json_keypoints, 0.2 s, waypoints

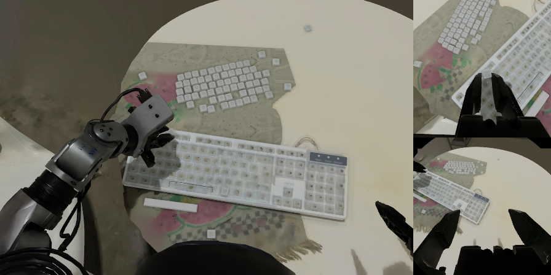R 240 -264 190, 71 36 -61, 43 -90 -4, 82. L 357 121 67, 44 -51 -74, -77 -63 -3, 15. Camera 96 17 699, 38 4 -92, 10 -100 0
{"right": {"points": [154.8, -307.1, 263.1, 218.1, -218.0, 192.0, 261.4, -310.0, 188.2]}, "left": {"points": [303.4, 181.9, 155.2, 343.1, 109.6, 66.2, 370.3, 132.0, 67.2]}}

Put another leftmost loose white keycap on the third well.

{"right": {"points": [154.8, -307.1, 263.2, 218.1, -218.0, 192.1, 261.4, -310.1, 188.3]}, "left": {"points": [293.5, 213.9, 149.0, 314.1, 135.2, 60.2, 333.0, 141.4, 61.3]}}
